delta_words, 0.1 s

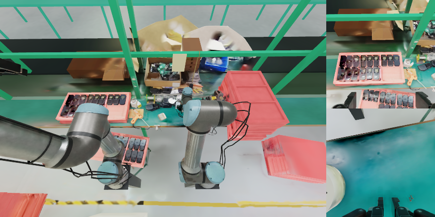R 180 1091 646, 0 100 0, -98 0 19, 16. L -542 341 368, -1 87 49, 100 1 0, 88. Camera 1126, -1 85 53, 100 1 0

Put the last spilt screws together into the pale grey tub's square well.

R left 13 down 6 away 3 ccw 1 open 1
